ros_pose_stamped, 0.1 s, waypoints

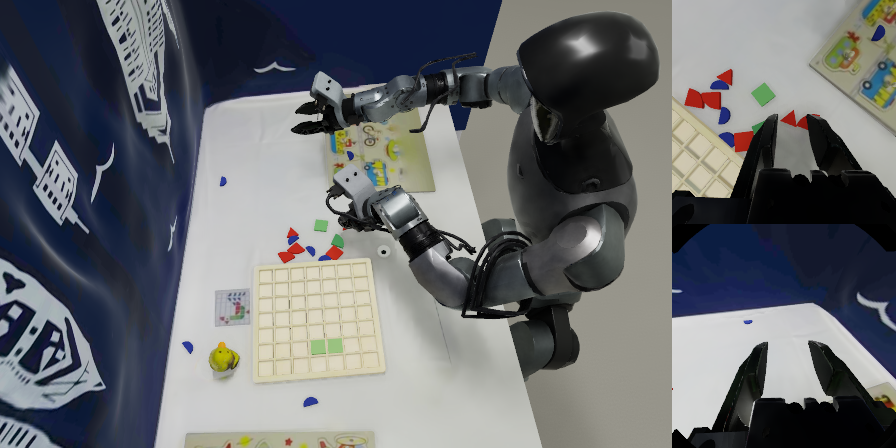R 391 -300 103, 91 -17 -37, -18 -98 0, 45. L 294 -105 35, 39 -46 -80, -76 -65 0, 32. Camera 334 471 854, -1 -56 -83, -100 3 0
right_pose: {position: {x: 0.3907, y: -0.3004, z: 0.1029}, orientation: {x: 0.825, y: -0.075, z: 0.557, w: 0.053}}
right_gripper: {position: 0.0452}
left_pose: {position: {x: 0.2942, y: -0.1054, z: 0.0351}, orientation: {x: 0.861, y: -0.398, z: 0.287, w: 0.135}}
left_gripper: {position: 0.0315}

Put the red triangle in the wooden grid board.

right_pose: {position: {x: 0.3907, y: -0.3006, z: 0.1025}, orientation: {x: 0.825, y: -0.077, z: 0.557, w: 0.055}}
right_gripper: {position: 0.0456}
left_pose: {position: {x: 0.2978, y: -0.1067, z: 0.0290}, orientation: {x: 0.874, y: -0.371, z: 0.288, w: 0.124}}
left_gripper: {position: 0.0313}
